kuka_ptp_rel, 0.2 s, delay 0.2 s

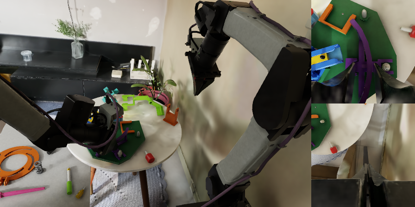R joints 2 78 85 -72 1 1, 270 -302 238, 42 0 -91, 1 -100 0, 1. L joints -51 105 42 33 6 6, 269 -48 41, 46 -74 -49, -86 -50 -4, 32. Camera -269 -20 560, 80 -24 -55, -21 -97 11

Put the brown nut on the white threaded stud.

R: GRIP(2.0)
L: PTP_REL {A1 0.89, A2 -8.55, A3 -2.55, A4 -6.55, A5 1.63, A6 0.21}
L: GRIP(32.4)
